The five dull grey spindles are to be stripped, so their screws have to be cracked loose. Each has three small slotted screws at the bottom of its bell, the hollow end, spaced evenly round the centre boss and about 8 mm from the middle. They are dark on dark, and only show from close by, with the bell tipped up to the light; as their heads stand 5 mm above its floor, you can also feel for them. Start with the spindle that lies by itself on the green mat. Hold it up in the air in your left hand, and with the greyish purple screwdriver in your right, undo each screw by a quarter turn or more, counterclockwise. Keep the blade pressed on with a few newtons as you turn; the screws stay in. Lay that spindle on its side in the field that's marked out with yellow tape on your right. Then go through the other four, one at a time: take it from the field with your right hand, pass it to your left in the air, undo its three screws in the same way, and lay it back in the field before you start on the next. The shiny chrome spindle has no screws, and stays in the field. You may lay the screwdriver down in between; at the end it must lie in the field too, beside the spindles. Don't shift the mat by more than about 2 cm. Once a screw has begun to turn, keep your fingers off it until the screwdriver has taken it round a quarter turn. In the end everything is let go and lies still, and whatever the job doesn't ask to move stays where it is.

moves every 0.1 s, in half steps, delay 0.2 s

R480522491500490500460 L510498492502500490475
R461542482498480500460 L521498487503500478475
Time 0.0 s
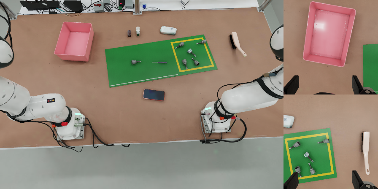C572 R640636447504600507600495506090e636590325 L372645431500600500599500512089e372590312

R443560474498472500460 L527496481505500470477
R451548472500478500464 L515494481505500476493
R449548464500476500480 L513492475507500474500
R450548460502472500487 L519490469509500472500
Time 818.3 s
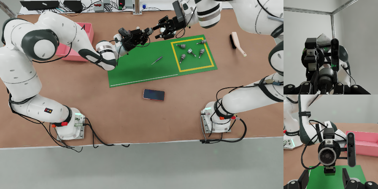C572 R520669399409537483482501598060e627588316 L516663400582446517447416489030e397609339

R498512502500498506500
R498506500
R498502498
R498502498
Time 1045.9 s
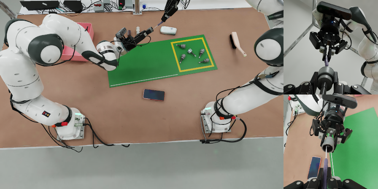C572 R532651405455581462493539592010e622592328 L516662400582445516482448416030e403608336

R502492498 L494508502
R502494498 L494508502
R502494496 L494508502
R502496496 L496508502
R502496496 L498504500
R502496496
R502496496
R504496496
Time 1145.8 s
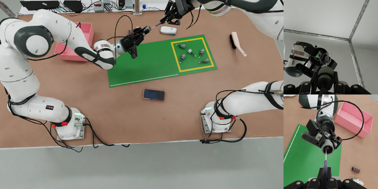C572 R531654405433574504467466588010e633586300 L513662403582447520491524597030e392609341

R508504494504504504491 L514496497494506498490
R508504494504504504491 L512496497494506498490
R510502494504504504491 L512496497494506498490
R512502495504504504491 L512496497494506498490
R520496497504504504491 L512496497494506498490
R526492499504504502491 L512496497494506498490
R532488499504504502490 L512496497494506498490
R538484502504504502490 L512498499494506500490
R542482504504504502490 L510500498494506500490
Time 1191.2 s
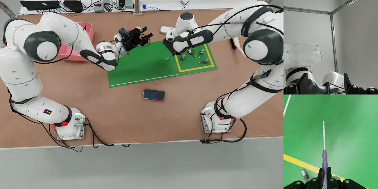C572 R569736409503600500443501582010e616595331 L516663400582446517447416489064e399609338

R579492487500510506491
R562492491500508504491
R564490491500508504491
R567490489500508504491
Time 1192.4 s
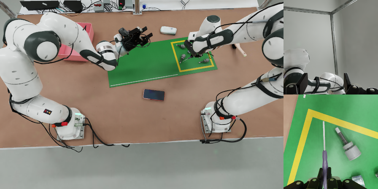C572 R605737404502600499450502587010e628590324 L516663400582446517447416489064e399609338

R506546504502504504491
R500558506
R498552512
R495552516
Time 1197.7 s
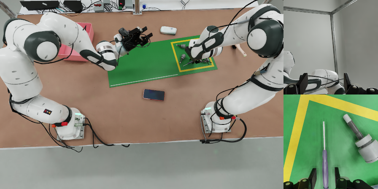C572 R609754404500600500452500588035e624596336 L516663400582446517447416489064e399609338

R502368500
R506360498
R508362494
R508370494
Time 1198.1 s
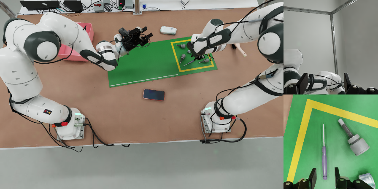C572 R608741405499600499452500588035e628591326 L516663400582446517447416489064e399609338

R508376494502502494500
R508416498502504494500
R510452504502504494500
R510484506500504492500
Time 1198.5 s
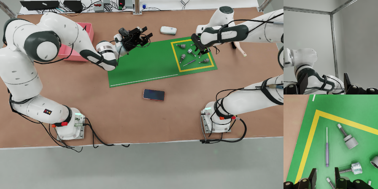C572 R608719404497600499451499587035e635586310 L516663400582446517447416489064e399609338

R512504508500504492500
R512510508498504492500
R512508508500504492500
R508508508500504492500
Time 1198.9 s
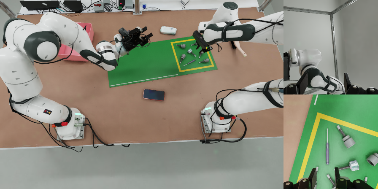C572 R608716403497600500451498587035e637586306 L516663400582446517447416489064e399609338

R502508508500504494500
R498506508
R498502508
R500500508
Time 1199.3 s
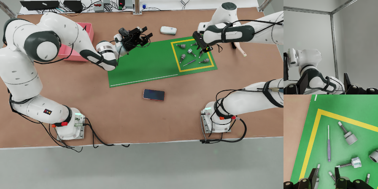C572 R609717403500600500453500588035e637586307 L516663400582446517447416489064e399609338

R502498506
hold
hold
hold
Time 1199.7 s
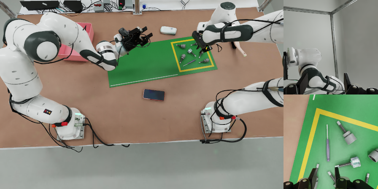C572 R609717404501600500453500588035e636586308 L516663400582446517447416489064e399609338

hold
hold
hold
hold
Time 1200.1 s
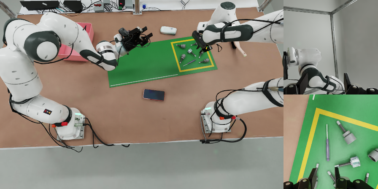C572 R609717405501600500453500588035e636586308 L516663400582446517447416489064e399609338

hold
hold
hold
hold
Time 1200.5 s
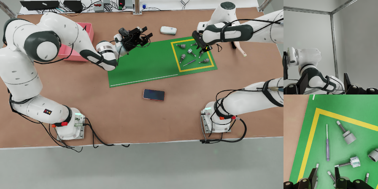C572 R609717405501600500453500588035e636586308 L516663400582446517447416489064e399609338

hold
hold
hold
hold
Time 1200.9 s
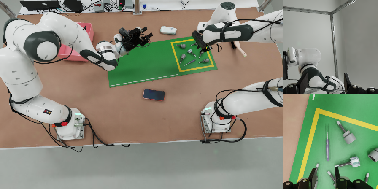C572 R609717405501600500453500588035e636586308 L516663400582446517447416489064e399609338

done
